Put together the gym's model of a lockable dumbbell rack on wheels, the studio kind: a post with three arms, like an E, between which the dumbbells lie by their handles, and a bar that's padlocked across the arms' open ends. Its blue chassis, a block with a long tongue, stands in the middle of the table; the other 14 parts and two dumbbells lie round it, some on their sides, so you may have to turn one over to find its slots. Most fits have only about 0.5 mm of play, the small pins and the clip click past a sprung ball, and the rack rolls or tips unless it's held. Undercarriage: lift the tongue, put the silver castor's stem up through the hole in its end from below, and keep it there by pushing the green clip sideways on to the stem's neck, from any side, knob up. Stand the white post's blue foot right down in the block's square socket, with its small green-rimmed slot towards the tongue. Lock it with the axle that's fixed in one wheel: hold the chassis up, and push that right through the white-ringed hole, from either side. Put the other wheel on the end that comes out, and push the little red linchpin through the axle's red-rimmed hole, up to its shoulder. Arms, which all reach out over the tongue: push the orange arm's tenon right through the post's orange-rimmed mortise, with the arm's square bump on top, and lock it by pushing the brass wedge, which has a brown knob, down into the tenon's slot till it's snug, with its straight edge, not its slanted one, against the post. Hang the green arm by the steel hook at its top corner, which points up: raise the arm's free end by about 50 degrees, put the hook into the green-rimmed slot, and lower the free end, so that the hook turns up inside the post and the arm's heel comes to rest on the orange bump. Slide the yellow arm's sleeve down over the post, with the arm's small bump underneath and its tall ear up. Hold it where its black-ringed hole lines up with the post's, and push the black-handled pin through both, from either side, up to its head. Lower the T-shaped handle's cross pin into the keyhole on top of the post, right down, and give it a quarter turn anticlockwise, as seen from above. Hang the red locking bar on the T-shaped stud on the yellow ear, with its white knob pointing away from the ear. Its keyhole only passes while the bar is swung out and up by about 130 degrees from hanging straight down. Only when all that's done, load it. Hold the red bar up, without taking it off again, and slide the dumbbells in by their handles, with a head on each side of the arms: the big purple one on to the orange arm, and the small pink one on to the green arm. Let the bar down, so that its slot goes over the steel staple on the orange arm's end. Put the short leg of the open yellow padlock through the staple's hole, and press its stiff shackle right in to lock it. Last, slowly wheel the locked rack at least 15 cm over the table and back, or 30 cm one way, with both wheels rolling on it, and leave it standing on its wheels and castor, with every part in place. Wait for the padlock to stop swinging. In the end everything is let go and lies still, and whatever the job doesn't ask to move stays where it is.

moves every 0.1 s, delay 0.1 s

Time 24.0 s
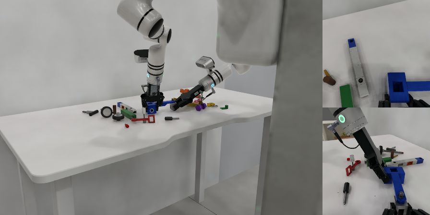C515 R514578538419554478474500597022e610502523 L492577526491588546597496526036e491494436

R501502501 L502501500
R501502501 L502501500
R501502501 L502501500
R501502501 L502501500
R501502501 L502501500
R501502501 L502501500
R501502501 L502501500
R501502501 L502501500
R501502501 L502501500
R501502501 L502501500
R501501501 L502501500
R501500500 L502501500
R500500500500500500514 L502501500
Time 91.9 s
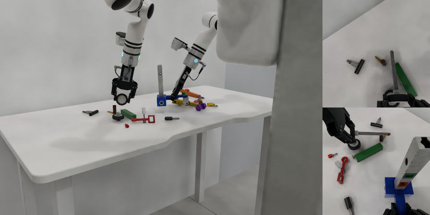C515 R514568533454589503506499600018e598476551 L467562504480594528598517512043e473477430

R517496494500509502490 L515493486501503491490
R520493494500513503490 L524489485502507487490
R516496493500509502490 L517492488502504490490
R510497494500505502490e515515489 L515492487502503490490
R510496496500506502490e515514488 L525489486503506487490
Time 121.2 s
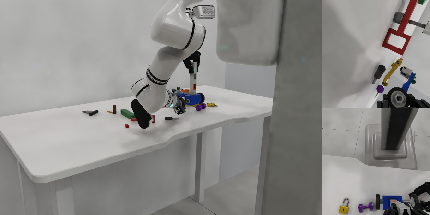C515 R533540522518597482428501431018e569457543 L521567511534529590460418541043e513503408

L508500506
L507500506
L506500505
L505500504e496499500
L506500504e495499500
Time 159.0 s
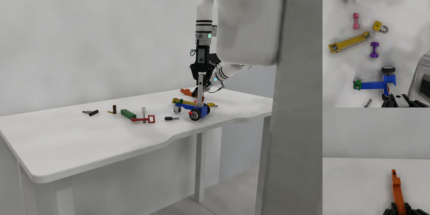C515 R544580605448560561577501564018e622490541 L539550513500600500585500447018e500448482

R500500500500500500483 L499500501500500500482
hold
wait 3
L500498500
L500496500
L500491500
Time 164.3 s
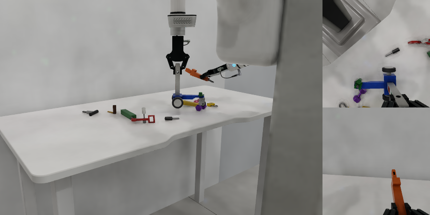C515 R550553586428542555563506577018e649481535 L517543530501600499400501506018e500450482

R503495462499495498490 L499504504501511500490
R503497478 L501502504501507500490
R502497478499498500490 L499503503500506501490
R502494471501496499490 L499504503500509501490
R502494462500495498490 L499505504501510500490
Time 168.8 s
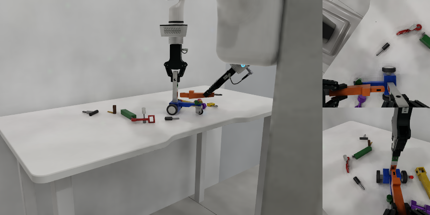C515 R544562524433571520529500596018e650488525 L516550532500600500404500529018e504455483

R495501502
R497501502
hold
hold
hold
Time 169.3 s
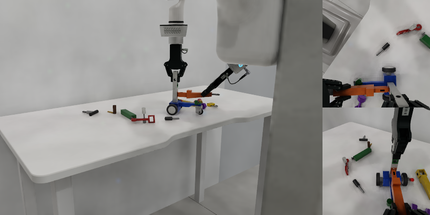C515 R542562525433571520529501596018e649489525 L516550532500600500404500529018e504455483

hold
R501500501
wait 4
R499500500
R498499500
R496499501
R495500501
R495500501
R496500501
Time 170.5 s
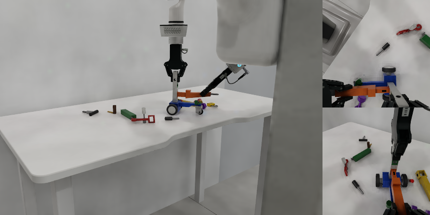C515 R541562525433571520529501596018e648490525 L516550532500600500404500529018e504455483

R497500501e499503496
Re501502495
hold
hold
hold
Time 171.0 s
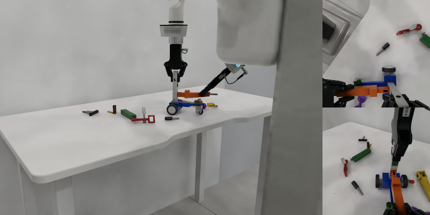C515 R541562525433571520529500596018e647490525 L516550532500600500404500529018e504455483

R497500501
R494500502
R491500503
R490500503
R491500503
R492500503
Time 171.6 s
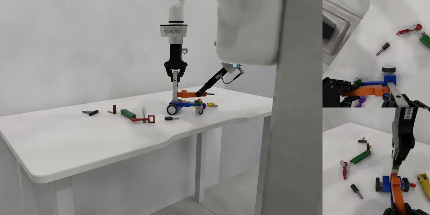C515 R537562526433571520529501596018e644492526 L516550532500600500404500529018e504455483

R493500502
R493500502
R493500503
R494500503
R496500501
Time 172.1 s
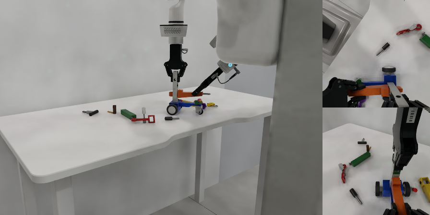C515 R534562528433571520529501596018e641493528 L516550532500600500404500529018e504455483

hold
hold
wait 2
L500500499500501500514
L500500499500501500514
L500500499500500500512
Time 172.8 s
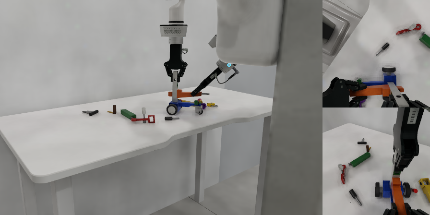C515 R533562528433571520529501596018e640493528 L516550532500600500405500530024e504455483

L497500499
L497500499
L498500499
hold
hold
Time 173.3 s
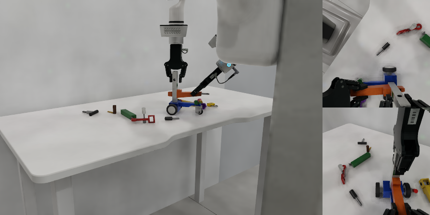C515 R533562528433571520529501596018e640493528 L516550532500600500404500530031e503455483

hold
L499498500
L500495500
L500487501
L502481501
L501475501500503499496
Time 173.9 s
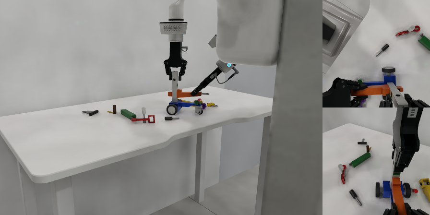C515 R533562528433571520529501596018e640493528 L516547532500600500404500529031e502453483

L501472501499506497500
L500471501499511495500
L501471500499515494500
L498475498499516494500
L496478498500516494500
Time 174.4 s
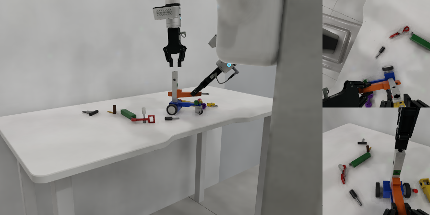C515 R533562528433571520529501596018e640493528 L516534531507600497412507548027e500447482

L486492496501516498500
L478503495503516501500
L472512493504517503500
L469514493504517504500
L469515492503517505500
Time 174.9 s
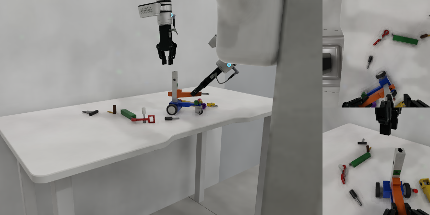C515 R533562528433571520529501596018e640493528 L506533528506600498432505573027e493446479

L469515492503516505500
L469515493503516504500
L469515493503517504500
L470514492503517505500
L470514492502517505500
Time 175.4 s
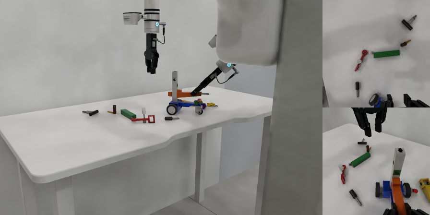C515 R533562528433571520529501596018e640493528 L491541524498600503459496591027e484449471

L469515492502517506500
L469515492502516506500
L470515492501516505500
L469514493500516506500e491512486
L470515493500517506500e492512486
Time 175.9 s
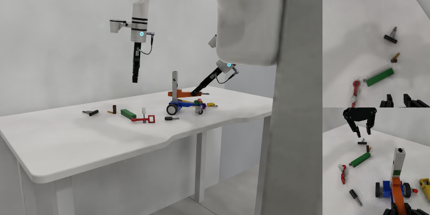C515 R533562528433571520529501596018e640493528 L475548520489599508491491599027e478452464

L472516491500517506500
L471515491500516506500
L470514492500516506500
L469515492500516506500
L469515492499516507500
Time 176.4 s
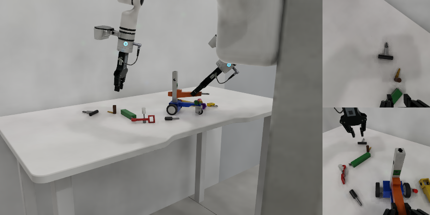C515 R533562528433571520529501596018e640493528 L460556516481597512525493597027e474457457

L476515496500515508500
L484515500501515508500
L500515508503515508500
L510514513504513508500
L513510512503510504500
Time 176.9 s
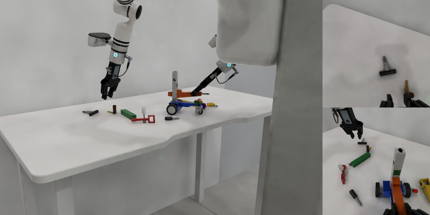C515 R533562528433571520529501596018e640493528 L451563516470593520550497586027e473461453

L509508509502507504500
L508507509503506505500
L512508510503507504500
L509506508502506504500
L507505506501505503500
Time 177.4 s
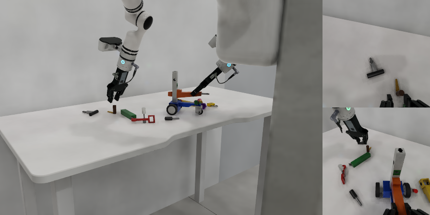C515 R533562528433571520529501596018e640493528 L455567521465589529561498579027e475465454

L507505505501504502500e504512497
L506504505501503502500e504514496
L507506504501504503500
L507505504501504502500
L505503502
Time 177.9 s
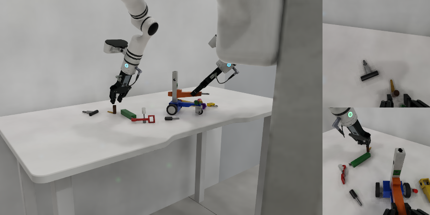C515 R533562528433571520529501596018e640493528 L457569523463587533566500575027e476469453

L502501502
L502501501
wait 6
L497506503
L495512505
L496513504500499500500
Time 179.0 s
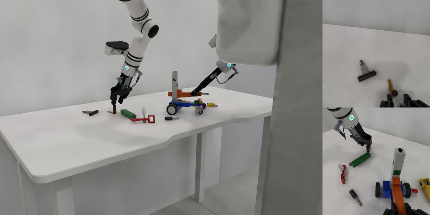C515 R533562528433571520529501596018e640493528 L457572525463587533567500574027e478471454

L500507503
L499505503
L497506503
L497506503
L498506503
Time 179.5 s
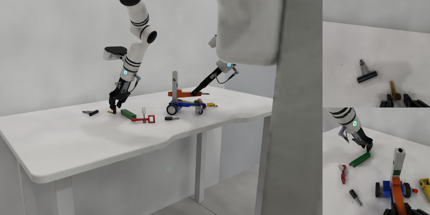C515 R533562528433571520529501596018e640493528 L456575526463587533566500575027e480473455

L498505503e505507500
L499504503e504507500
L499505501
L499503501
hold
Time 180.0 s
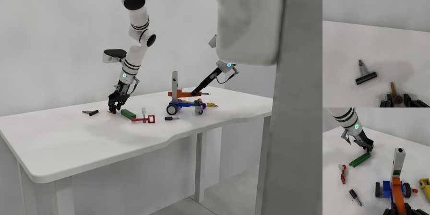C515 R533562528433571520529501596018e640493528 L455578527463587533566500575027e482476456

L500499501501500500472
L499499501501500500472
L498499500500500500484
L498499499500499500487
L499499500500499500488
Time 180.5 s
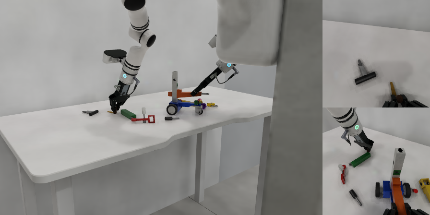C515 R533562528433571520529501596018e640493528 L455578527463587533566499575012e482476456

L500499501500500500488
hold
hold
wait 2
L500497500
L500494500
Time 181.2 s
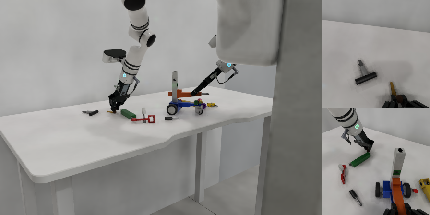C515 R533562528433571520529501596018e640493528 L455577527463587533566499575012e481475455

L500486500
L500479500501499499490
L504480500505495496490
L507486499508491494490
L510493498509489492490
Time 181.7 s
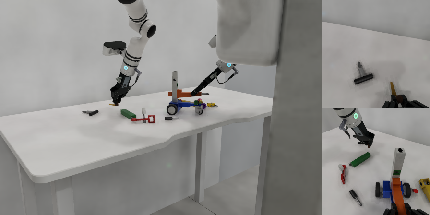C515 R533562528433571520529501596018e640493528 L458569528466586537561490579012e478472452

L511495498510489490490
L513495497509489490490
L513496497509488489490
L513496499509489489490
L513496498509489489490
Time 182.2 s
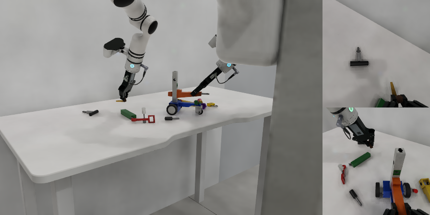C515 R533562528433571520529501596018e640493528 L465566528473585545542468585012e475475444

L514495498509489488490
L514496498508489488490
L513496498508489487490
L515496499508490487490
L515497498507489487490
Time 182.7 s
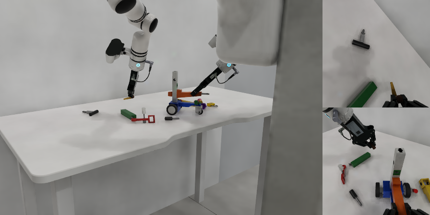C515 R533562528433571520529501596018e640493528 L473562529483581555512446583012e476480434

L514497498507489487490
L516496499507490486490
L516496499507490485490
L517496500507490485490
L517496499506490485490
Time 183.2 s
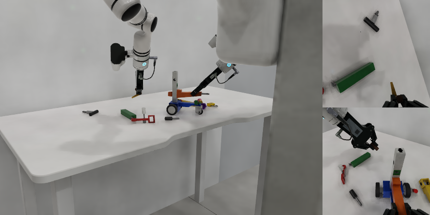C515 R533562528433571520529501596018e640493528 L481559529491577563482436575012e479485426

L517496499505490484490
L516495500505490484490
L516495500505490484490
L517496500505491484490
L517496499505491484490
